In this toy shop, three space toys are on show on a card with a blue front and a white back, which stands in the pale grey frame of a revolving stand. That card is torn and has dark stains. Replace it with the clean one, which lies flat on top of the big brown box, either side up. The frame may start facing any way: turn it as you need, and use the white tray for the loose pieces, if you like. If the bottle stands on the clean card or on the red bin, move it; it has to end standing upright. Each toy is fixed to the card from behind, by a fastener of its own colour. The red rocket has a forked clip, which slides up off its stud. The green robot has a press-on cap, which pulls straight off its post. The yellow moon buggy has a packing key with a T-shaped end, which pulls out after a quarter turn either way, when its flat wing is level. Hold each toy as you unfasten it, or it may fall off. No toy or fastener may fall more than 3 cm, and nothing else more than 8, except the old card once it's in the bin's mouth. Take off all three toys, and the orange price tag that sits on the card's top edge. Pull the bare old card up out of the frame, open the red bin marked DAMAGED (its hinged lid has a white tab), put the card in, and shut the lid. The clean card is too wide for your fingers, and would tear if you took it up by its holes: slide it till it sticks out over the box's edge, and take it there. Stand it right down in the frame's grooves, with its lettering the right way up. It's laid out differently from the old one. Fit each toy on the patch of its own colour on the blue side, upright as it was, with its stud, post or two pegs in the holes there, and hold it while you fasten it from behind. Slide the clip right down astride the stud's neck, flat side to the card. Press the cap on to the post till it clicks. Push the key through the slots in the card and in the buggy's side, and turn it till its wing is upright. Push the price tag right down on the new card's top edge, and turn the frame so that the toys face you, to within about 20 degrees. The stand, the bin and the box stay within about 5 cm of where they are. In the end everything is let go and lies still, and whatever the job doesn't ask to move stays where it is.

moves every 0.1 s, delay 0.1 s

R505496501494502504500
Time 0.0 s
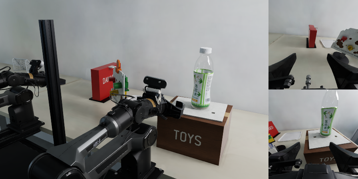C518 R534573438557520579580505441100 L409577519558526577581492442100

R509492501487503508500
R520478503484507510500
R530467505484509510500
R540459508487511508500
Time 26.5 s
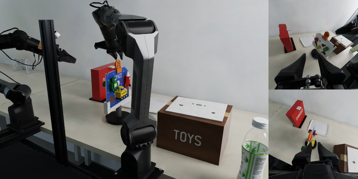C518 R486544493517575564598495481021 L435549504580545540551484416041

R510506489496490502500 L522481493499502501500
R512506488497491503500 L524483493498501502500
R516508485498491504500 L529483492498501503500
R522511482497490504500 L535479489498501503500
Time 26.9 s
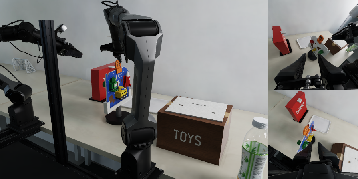C518 R492547488509580559600496491021 L444543501580547536549483414041

R524511481499491505500 L539480489499499503500
R525511482500493505500 L540484491499496503500
R525510482502494505500 L541487493499495503500
R527509483504496505500 L542495496499492504500
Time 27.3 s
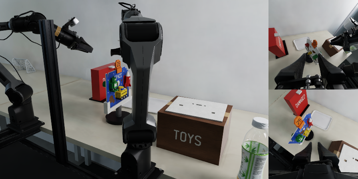C518 R501551481500583556600500499021 L456537497578551536550484415041

R528509483506497505500 L543502498500489505500
R527508485507498505500 L541506499501488505500
R527507486509500504500 L536513504503486505500
R526505487511501503500 L529517506504485505500
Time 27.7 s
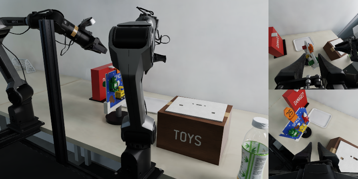C518 R511555474494581558600506502021 L471539496570556544559488421041

R524503489511502502500 L523518507504486505500
R516500494509501501500 L515512506503490503500
R514499496510502500500 L510510506504490502500
R514499497510502499500 L507508505504490501500
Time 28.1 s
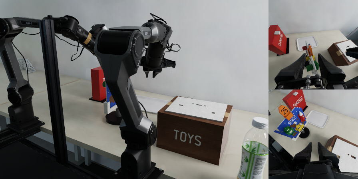C518 R518557470492576564600508502021 L478545498560558554570494429041

R514499497510502499500 L506508505505490500500
R512499498510502499500 L505507505505491500500
R510498498509502499500 L505505504504492500500
R508498499507502499500 L504503503503494500500
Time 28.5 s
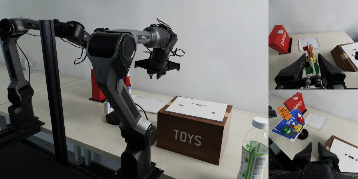C518 R521558468493571570600508502021 L480548499555557561575498434041

R508498499509502497500 L502500502502496500500
R509498499512501496500 L501498502
R510498499514501495500 L501497501
R508497500511501496500 L501497501
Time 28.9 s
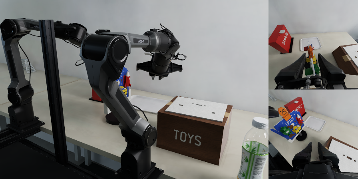C518 R523558467495565576600505503021 L481550499552556564578499437041

R506496501508502497500 L501498501
R504497501505502499500
R504498501503502499500
R503498501502502500500
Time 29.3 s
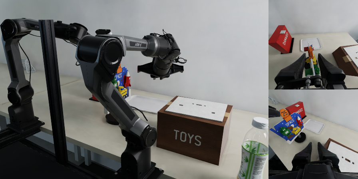C518 R524558467496560580600502504021 L481549500552555565579500438041

R503498501502502500500
R502499501
R502499500
hold
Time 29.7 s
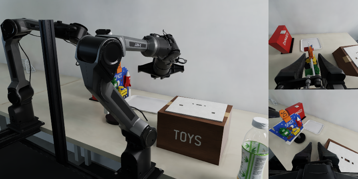C518 R525557467497558581600502502021 L481549500552555566579500438041

hold
hold
hold
L502504505500498499500
L505507510500496499500
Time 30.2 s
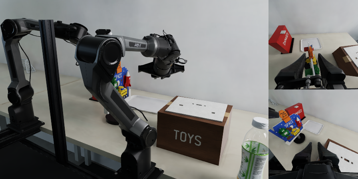C518 R525557467498558581600501502021 L481549500552555566579499438041

L506509512500494500500
L505507509500496500500
L504505508500496500500
L503504509500496499500
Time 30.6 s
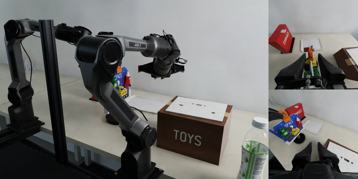C518 R525557467498558581600501502021 L483552502549555568581500442041

L503504510500496499500
L502505510500496500500
L503505510500496500500
L503504509500496500500
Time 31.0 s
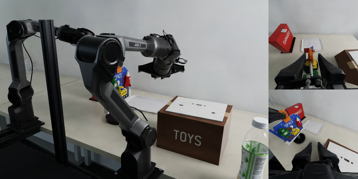C518 R525557467498558581600501502021 L484554504546555570583499445041

L501503507500497500500
L499501505
L499500504
L499499504
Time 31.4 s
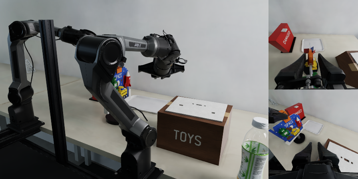C518 R525557467498558581600501502021 L485555505545555571585499447041

L499499504
L499500504
L499500503
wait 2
L499500500500500500460
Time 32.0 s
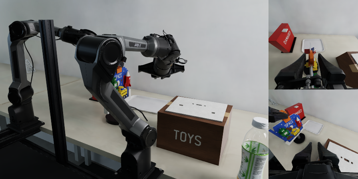C518 R525557467498558581600501502021 L485555506544555571585499447041

L500500500500500500460
L500500500500500500476
L500500500500500500494
L501500499500501500495
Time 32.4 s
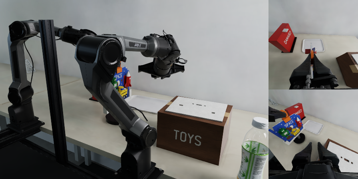C518 R525557467498558581600501502021 L484555506544555571585499448007

L501500499500501500495
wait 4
L500499499500499500495
L499498500500497500495
L500492500
L499486500
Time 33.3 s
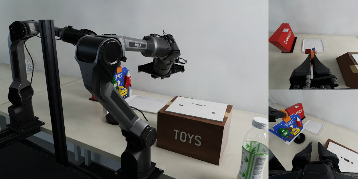C518 R525557467498558581600501502021 L485555506543555572586499448007

L499481500
L498478500
L497485500
L496492500
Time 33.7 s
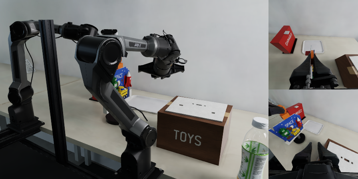C518 R525557467498558581600501502021 L486549506543554572586499449007

L496497499
L497498499
L497498499
L497498500
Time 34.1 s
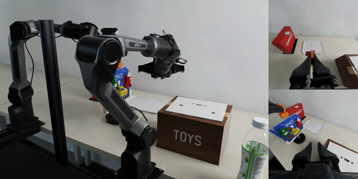C518 R525557467498558581600501502021 L485548506543554572586500449007

L498498500
L498498500
L499498500
hold
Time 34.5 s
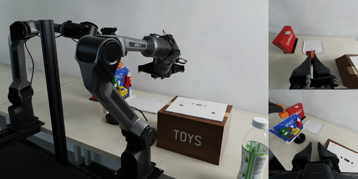C518 R525557467498558581600501502021 L485548506542555572587500450007

hold
L500495499500503499495
L500492499500506500495
L500494500494510498495
L500498501487512496495
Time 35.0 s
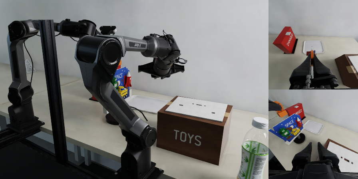C518 R525557467498558581600501502021 L484546506544555571585499448007

L498502506483512493495
L495505508481512491495
L489507512481510488495
L484509514482509486495
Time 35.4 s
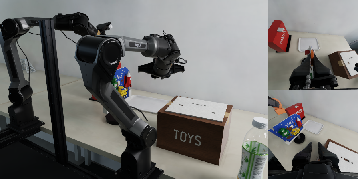C518 R525557467498558581600501502021 L481544509556563554579481441007

L479513516484506485495
L475516517485503483495
L483513512489501487495
L482514511492498487495
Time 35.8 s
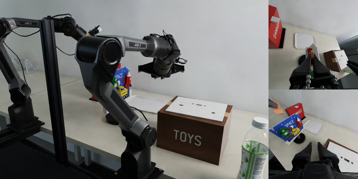C518 R525557467497558581600501502021 L473548516567562540572459444007

L479517512493496486495
L477519513493496486495
L476522513494494487494
L475523512495492487495
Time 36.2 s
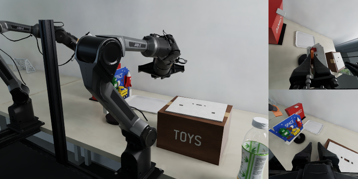C518 R525557467497558581600501502021 L464554519573557538568445451007

L473524513496490487495
L482516511498492491495
L482517510499492492495
L479521511500490492495
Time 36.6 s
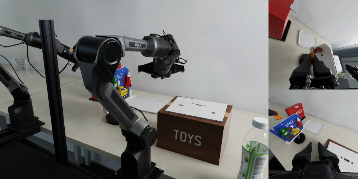C518 R525557467497558581600501502021 L456562522575552541566436461007

L473527512500488492495
L480520510499490494494
L480520510500490495495
L477524510500489496495
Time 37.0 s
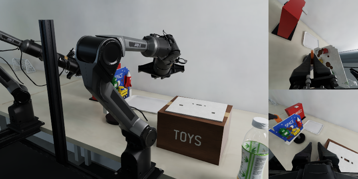C518 R525557467497558581600501502021 L449570524573549548567433468007

L473530510500487497495
L479522508501490498495
L479523507502491501495
L478528507503490505494
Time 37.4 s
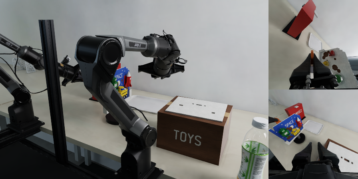C518 R525557467497558581600501502021 L442578526568548556568431476007

L474535507504490507494
L479528507503491507495
L479530506504492510494
L478534504506493515495
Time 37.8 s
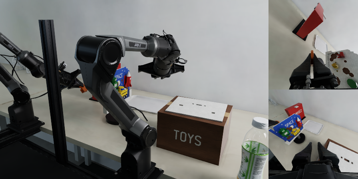C518 R525557467497558581600501502021 L436587527560550562574435480007

L479529505505494514494
L479528505507495517495
L481528504508497520494
L482527504511498523495
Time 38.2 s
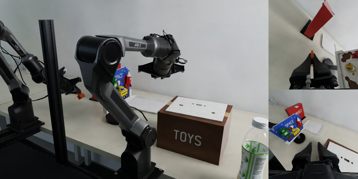C518 R525557467497558581600501502021 L432595528551555566582446482007

L481525504512498523495
L483521505513499523494
L485518505513500523495
L487515505514501523494
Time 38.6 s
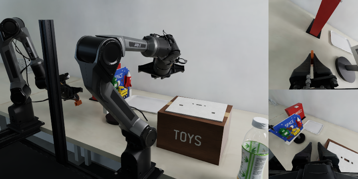C518 R525557467497558581600501502021 L428604528536559572593473476007

L491512505515501522494
L494510505512500515494
L495509505508500508494
L495508504505499504495
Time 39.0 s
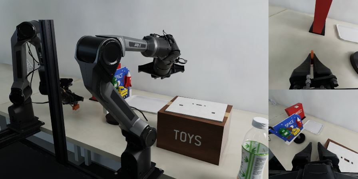C518 R525557467497558581600501502021 L426610528525557578596496472007

L497508504504499501495
L498507503504500501494
L499506503504500500495
L499506503503501500494
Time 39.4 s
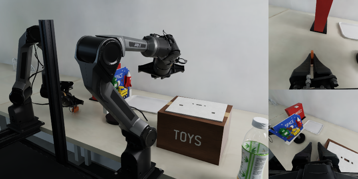C518 R525557467497558581600501502021 L425613528523557579596499473007

L499504503503500500495
L498502502
L497502502
L497502501
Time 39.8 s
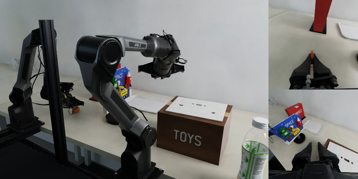C518 R525557467497558581600501502021 L425614529524555580596498472007

L497502501
L497502501
L497502501
L497502500
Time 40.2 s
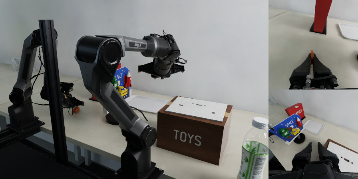C518 R525557467497558581600501502021 L425614529524554581596499473007

L497502500
L498502500
L499502499
R500500500500500500529 L499500499500500501540
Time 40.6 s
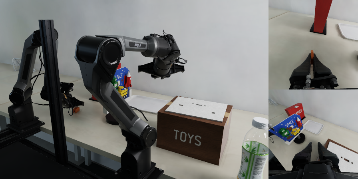C518 R525557467497558581600501502021 L425614529524553581596499473007

R500500500500500500529 L499498499499500501540
R500500500500500500515 L499498499500500501528
L500496500501500500508
R504507498496497500500 L498483492
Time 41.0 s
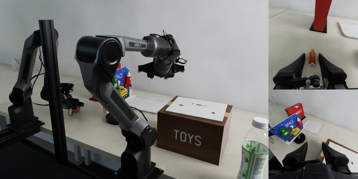C518 R525557467497558581600501502050 L425615529523555580596500472044

R508514496492494500500 L495472483
R507513497493494499500 L494475484
R498512510493488501500 L492479486496501497500
R490511522492483502500 L492481488492503493500
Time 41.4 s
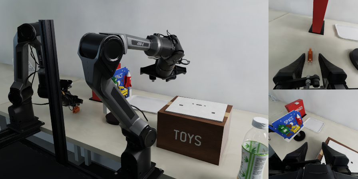C518 R527560466495562579600502506050 L426609524525554581596499471044

R483508532493479502500 L495481488489506489500
R479509536493477502500 L497483488488508487500
R483507526495483501500 L498489492492506490500
R483506526496484500500 L502489492493507490500
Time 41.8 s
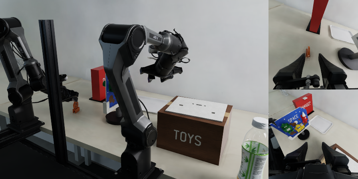C518 R522563476476567570596507527050 L425602519537560571593482467044

R480506530496483499500 L506486492494509489500
R481506529497484499500 L506485492495509490500
R480506530498484499500 L511483491497511492500
R478506532498483499500 L516480490498513492500
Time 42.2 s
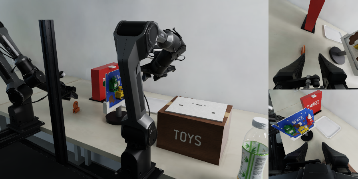C518 R516565485464569563590508542050 L427598516549560563587468463044

R477505534499483498500 L519478489498514492500
R476505535500483498500 L526475490500516495500
R476505536500483497500 L530474491502517497500
R475505537501483497500 L532472492504518498500
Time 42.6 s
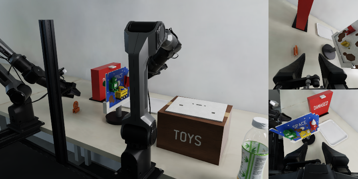C518 R510566495456570556583508556050 L431594513560559554580461454044

R482504526500488498500 L523478495504513498500
R481504525501487497500 L525479496504514500500
R479504528503485496500 L529478498505515502500
R480504530503485496500 L530478499505516502500
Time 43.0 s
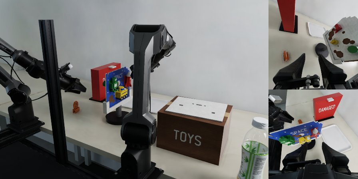C518 R503567505449570550573506568050 L440588511568558545571461442044

R485504519502489497500 L533478500506518503500
R492503508500494498500 L536478501506520504500
R496503501500497499500 L527483501506516503500
R499502500 L528483503506518503500
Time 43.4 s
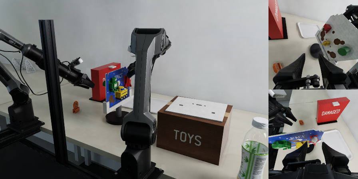C518 R498568513445570545564502576050 L452582511573560532559468426044

R499502501 L531482505506520503500
R499502501 L536480507507523502500
R499502500 L536480508508524502500
L532482509509525502500
